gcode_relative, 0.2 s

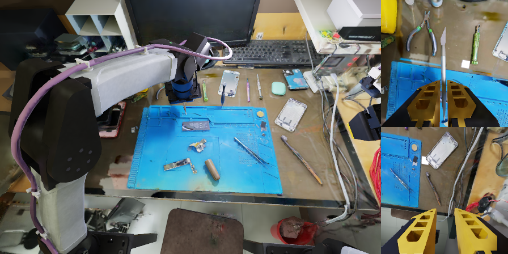R 274 -364 183, 24 4 -97, 17 -99 0, 27. L 441 59 75, 36 8 -93, 20 -98 0, 7. Camera 61 -6 552, 49 6 -87, 6 -100 -4

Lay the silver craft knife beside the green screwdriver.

T1 G91 G1 X0.0 Y0.0 Z0.0 A0.0 B0.0 C0.0 S27.0
T2 G91 G1 X39.4 Y-5.9 Z-11.6 A0.6 B0.8 C-3.8 S0.0
